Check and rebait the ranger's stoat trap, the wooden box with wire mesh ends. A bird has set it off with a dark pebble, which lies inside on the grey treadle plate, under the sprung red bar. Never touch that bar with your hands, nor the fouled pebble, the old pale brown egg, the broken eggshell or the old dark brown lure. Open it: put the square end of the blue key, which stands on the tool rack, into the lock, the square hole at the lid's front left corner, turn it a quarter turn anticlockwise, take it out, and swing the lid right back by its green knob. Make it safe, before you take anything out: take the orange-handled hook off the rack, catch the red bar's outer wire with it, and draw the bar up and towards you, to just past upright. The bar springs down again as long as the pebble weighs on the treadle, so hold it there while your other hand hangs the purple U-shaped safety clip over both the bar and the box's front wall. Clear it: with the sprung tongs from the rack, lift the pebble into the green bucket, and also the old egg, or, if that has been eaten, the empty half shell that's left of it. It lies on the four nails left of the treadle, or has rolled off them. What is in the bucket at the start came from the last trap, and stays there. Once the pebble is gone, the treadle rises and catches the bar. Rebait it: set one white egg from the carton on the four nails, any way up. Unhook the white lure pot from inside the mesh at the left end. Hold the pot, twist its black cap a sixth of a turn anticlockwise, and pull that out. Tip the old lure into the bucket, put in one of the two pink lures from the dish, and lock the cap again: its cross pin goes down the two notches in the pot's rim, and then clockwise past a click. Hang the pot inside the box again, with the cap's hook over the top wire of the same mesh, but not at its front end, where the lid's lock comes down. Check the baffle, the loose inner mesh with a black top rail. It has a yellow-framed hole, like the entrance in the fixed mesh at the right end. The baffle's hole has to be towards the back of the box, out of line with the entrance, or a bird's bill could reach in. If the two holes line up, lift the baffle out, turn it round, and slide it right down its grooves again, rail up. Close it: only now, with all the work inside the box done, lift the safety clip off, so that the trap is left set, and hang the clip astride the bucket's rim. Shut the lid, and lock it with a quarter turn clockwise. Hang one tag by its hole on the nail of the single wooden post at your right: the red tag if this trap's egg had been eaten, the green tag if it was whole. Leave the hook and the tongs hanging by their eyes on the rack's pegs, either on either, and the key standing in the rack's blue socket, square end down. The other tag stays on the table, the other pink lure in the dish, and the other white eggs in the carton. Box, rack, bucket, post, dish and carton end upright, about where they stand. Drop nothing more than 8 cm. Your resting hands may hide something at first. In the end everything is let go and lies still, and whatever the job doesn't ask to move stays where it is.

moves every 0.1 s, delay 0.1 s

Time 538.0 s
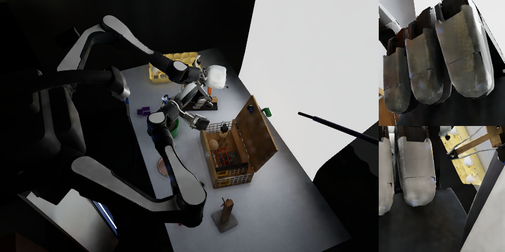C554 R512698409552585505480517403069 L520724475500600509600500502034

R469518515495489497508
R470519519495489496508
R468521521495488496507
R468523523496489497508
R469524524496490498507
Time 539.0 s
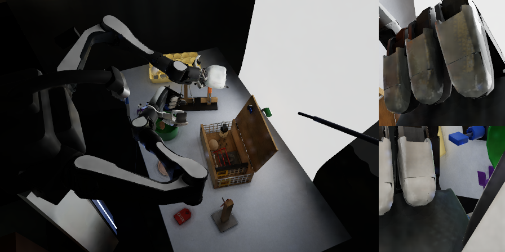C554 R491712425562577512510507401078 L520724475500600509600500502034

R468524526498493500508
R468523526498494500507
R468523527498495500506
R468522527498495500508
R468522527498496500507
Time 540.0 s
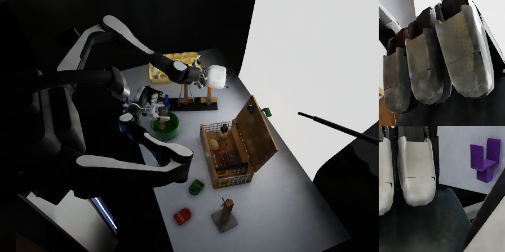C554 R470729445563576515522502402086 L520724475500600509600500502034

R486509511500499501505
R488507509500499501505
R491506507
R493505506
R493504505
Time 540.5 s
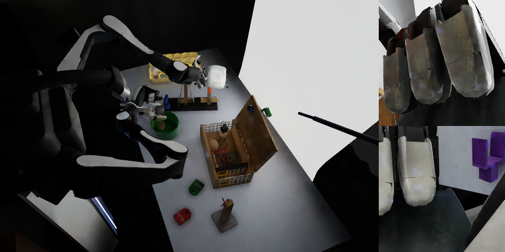C554 R466733449563576515522501402088 L520724475500600509600500502034

R493504505
R493504505
R494503503
R496502502
R498501501
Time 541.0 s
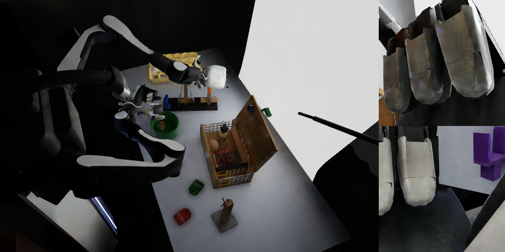C554 R464734451562577515522501402088 L520724475500600509600500502034

L500500501500499500464
L500500500500500500464
L500500500500500500476
L500501499500500500488
L500501499500500500488
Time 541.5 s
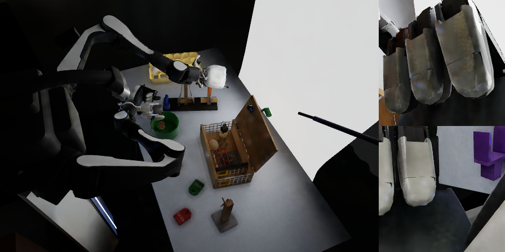C554 R464734451563577515522501402088 L520724475500600509600500502015

L500500499500500500488
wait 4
R486495504499501501487
R472491508498503503487
R469488510500502503491
R464492513502501503479
R462504511501502503481
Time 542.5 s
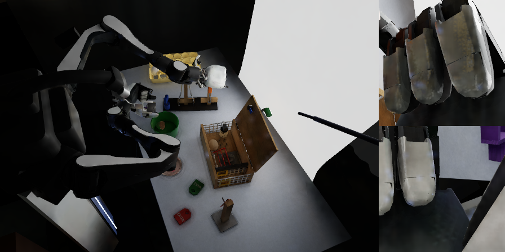C554 R457733453560579511518500402078 L520724475500600509600500502015

R467508509500502503487
R467512508499501503481
R471512507499501503484
R475512506500501503488
R478510505500501502500
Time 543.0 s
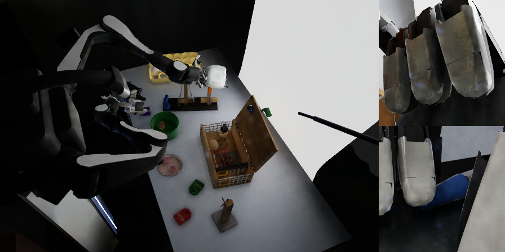C554 R443738457556582509515501401049 L520724475500600509600500502015

R487506502
R491507501500501501495
R495508501500501501494
R496510500499501500495
R496509500
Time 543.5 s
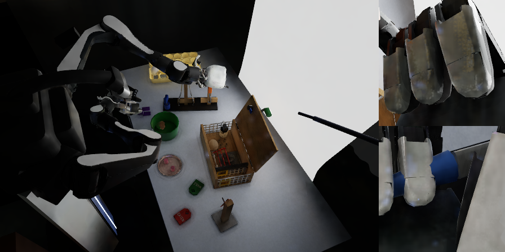C554 R439741457556583508513501401045 L520724475500600509600500502015

R496508501
R496508501
R496508501
R497506500
R498502500
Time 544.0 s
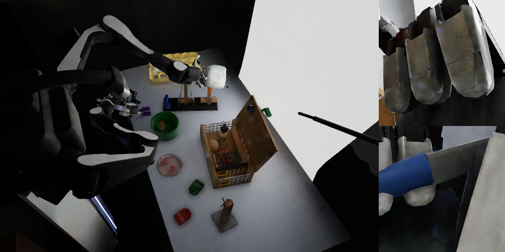C554 R438744458556583507513500401044 L520724475500600509600500502015

hold
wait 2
R501505500
R501511500
R500514499
R500513498
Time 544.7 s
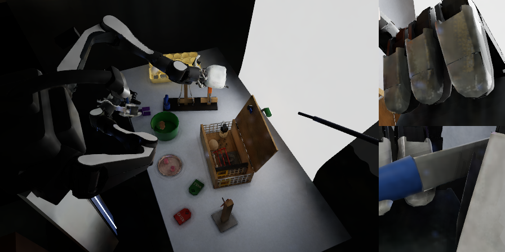C554 R438746458556582508513501401044 L520724475500600509600500502015

R500508499
R500507500
R499508500
R500509500
R499509499
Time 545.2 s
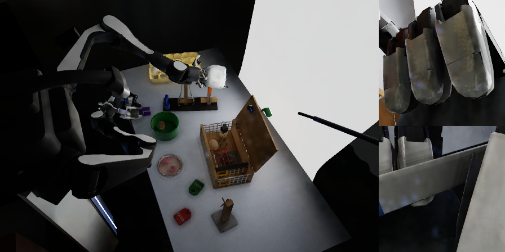C554 R438751458556583508513500401044 L520724475500600509600500502015

R500505499
R499503499
R499501500500500501464
R500501500500500501464
R500501500500500500475
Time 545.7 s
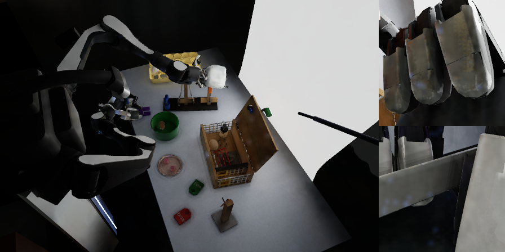C554 R437752458555583508513500401027 L520724475500600509600500502015

R501500500500500500490
R500500500500500500490
R500500500500500500490
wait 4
R502486500501497502490 L501498496
R503471499503494504490 L502495491
R509463495505490508490 L502493485
R517462490507487510490 L502492479
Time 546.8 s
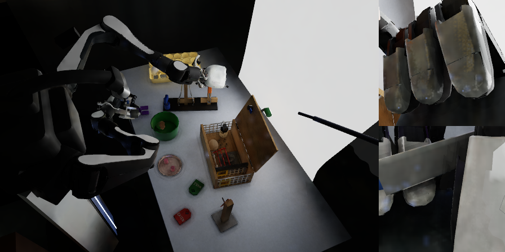C554 R435745457548587514521504402020 L520723474500600509600500504015

R527469480505487511490 L503491476
R535476472502488510490 L503490475
R534483477500492506490 L503492480
R535483476500494505490 L504491481499500499490
R532481475500494507490 L504489481
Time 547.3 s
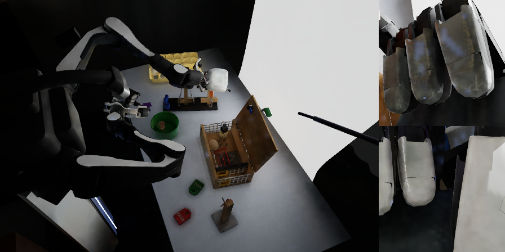C554 R443735448528593524538512408020 L521719464500600507600500504015

R533478472500493507490 L505487479
R537479470499495506490 L506487476499500499490
R538482469498497506490 L506488475499499499490
R538483468498498507490 L507487476
R529488479499499503490 L505491483
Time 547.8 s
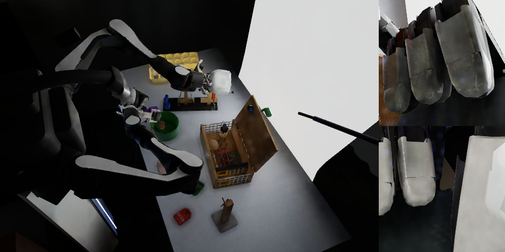C554 R452728436511596524545517412020 L523714456501600506600499506015

R530491478498500502490 L505493483499500499490
R528492474496500506490 L505494481499499499490
R531491469496500508490 L507492477499498499490
R528492480498501503490 L506495481
R530496478496502502490 L506495481
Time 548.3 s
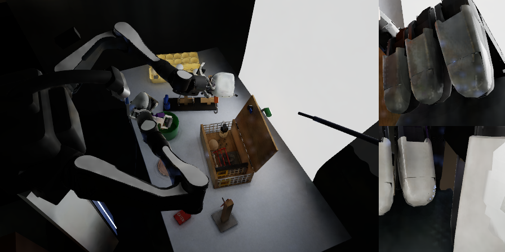C554 R461724426499598519546517413020 L525711448502600506600498507015

R528497474495502507490 L506496480498499499490
R531497469494502508490 L507494478498498499490
R528496479498503504490 L505496481
R528498478497503505490 L505497480498499499490
R528499473494503507490 L506497479498498499490
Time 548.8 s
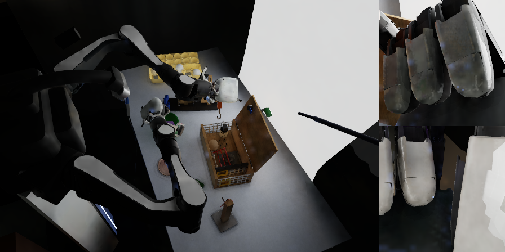C554 R470723415488599512543515411020 L527709440502600504600498509015

R531498469493503508490 L507496476499498498490
R527498479496504504490 L506497481
R527498479497504505490 L506497480499500499490
R526498474495503509490 L506497479498498499490
R529498469494503510490 L507496476498497499490
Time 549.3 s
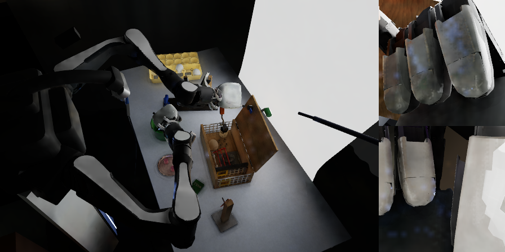C554 R479723404475597503539513409020 L529708432503600503599496512015

R535499468494505509490 L508496472498499499490
R534499467494505511490 L508496470498499498490
R531500468494504511490 L507496472498499498490
R531500468494504511490 L507496473498498499490
R531500468494504511490 L508496472498498499490
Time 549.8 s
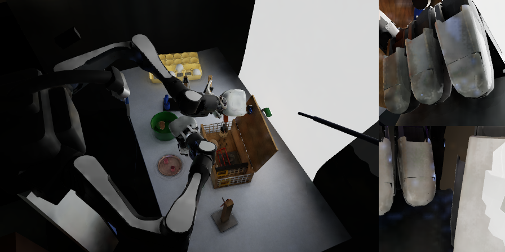C554 R491722390456590495533511406020 L532707420505600501599495515015

R528500470494504510490 L508497474
R528501470494504511490 L506503476498499499490
R528501469494503513490 L505508480
R526501473495503511490 L504509485
R526502473494503511490 L503512490500499499490
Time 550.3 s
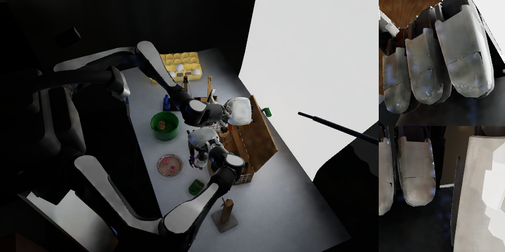C554 R504722374437577489526507404020 L535709410506600498598495517015

R524501473494503512490 L502512494
R523502475495502510490 L501512497
R517502484497502506490 L501508499
R512502487497501505490 L501506499
R510501488497501506490 L501506499
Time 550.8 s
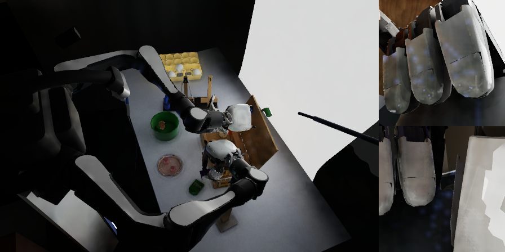C554 R512722365426566486522504402020 L535713409506600499598494518015

R510501488498501506490 L501506499
R511501490498502504490 L500506499
R508501491498501503490 L501504499
R506501493498501503490 L501503499
R505501494498501503490 L501503499
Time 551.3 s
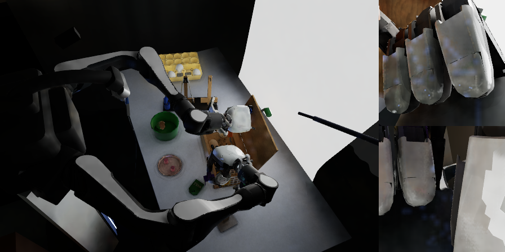C554 R515722360421560485520502402020 L535715409506600499598494518015

R505501495 L501503499
R505500495499500502490 L501503499
R504500495499500503490 L501503499
R503501497
R502501499
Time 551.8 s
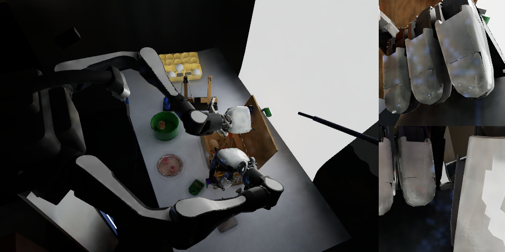C554 R518722358419556484519500402020 L535716409506600499598494518015

hold
hold
hold
hold
L500503500
L500505500
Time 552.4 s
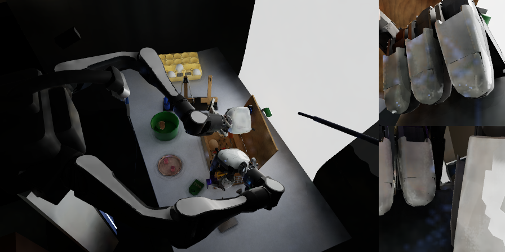C554 R518722357419556484519500402020 L536716409507600499598494518015

L499507500
L500507500
L500506500
L500506500
L500507500
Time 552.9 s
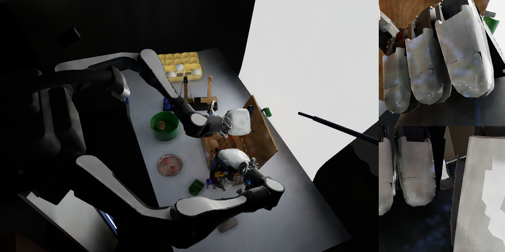C554 R518722357419556484519500402020 L536720409507600498598494518015

L500507500
L500507500
L500506500
L500507500
L499507500
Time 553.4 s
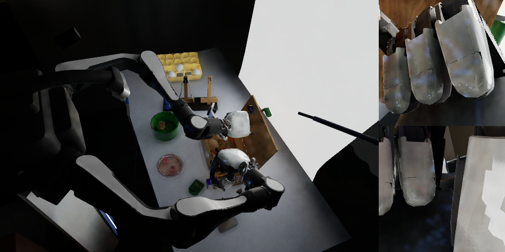C554 R518722357419556484519500402020 L536722409507600498598494518015

L497505500
L495503500
L494502500
L493501499
L493500500
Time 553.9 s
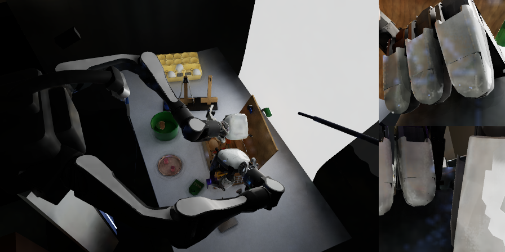C554 R518722357419556484519500402020 L534725407507600498598494517015

L493499501
L493499501
L493500501
L493500500
L495500501
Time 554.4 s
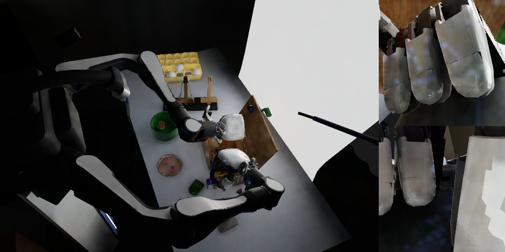C554 R518722357419556484519500402020 L531725407507600498598494518015

L498500501
L498500501
hold
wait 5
L496490502497501500490
L492479504494502499490
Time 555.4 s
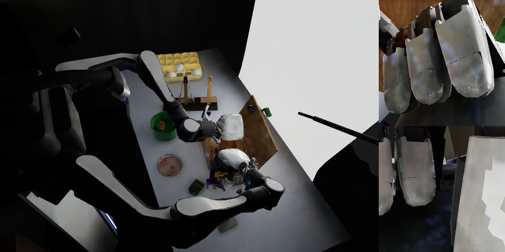C554 R518722357419556484519500402020 L530724407507600498598493517015

L485478507491503498490
L482480508488504496490
L480489508489504496490
L483495508492504497490
L486498506495503498490
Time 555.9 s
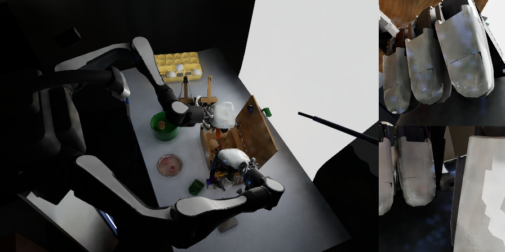C554 R518722357419556484519500402020 L523716410511598482599491514015

L489499504496502498490
L491500502497502499490
L493500502498502499490
L493500501498502499490
L493501501497502499490
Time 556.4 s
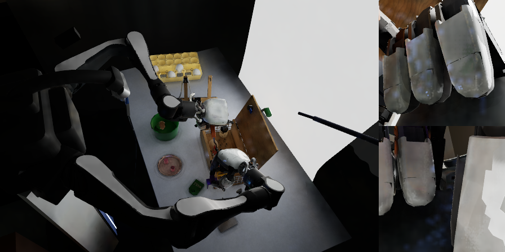C554 R518722357419556484519500402020 L518716411513596475599490511015

L493500501497502499490
L496500501
hold
hold
hold
